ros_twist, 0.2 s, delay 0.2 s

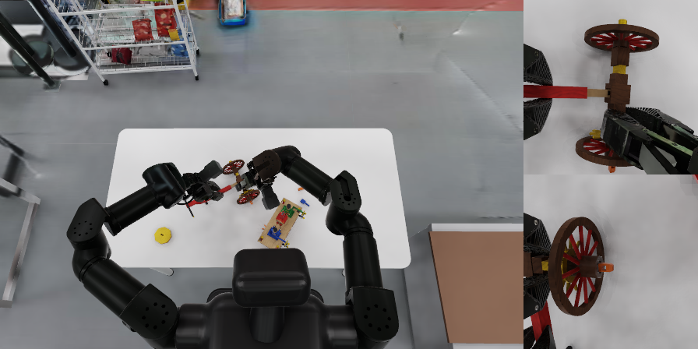R 496 92 55, 11 33 -94, -49 84 24, 21. L 472 186 57, 23 -38 -90, -85 -52 1, 14. Camera 29 1 1346, 37 1 -93, 1 -100 -1

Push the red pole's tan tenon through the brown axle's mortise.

right_twist: {linear: {x: 0.001, y: -0.003, z: -0.001}, angular: {x: 0.00, y: 0.00, z: 0.00}}
right_gripper: {position: 0.000}
left_twist: {linear: {x: 0.006, y: -0.006, z: -0.003}, angular: {x: -0.02, y: -0.03, z: -0.05}}
left_gripper: {position: 0.000}
